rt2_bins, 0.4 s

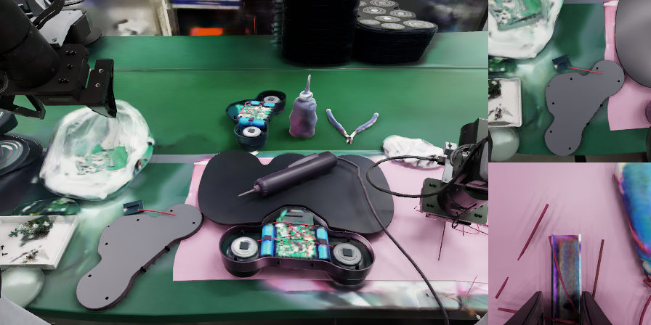R 359 -342 14, 47 -14 -87, -30 -95 0, 25. L 280 263 301, 46 0 -89, 0 -100 0, 98. Camera -116 13 541, 76 4 -64, 3 -100 -3

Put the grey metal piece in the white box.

0 127 128 128 127 127 128 255 133 120 125 123 129 131 0
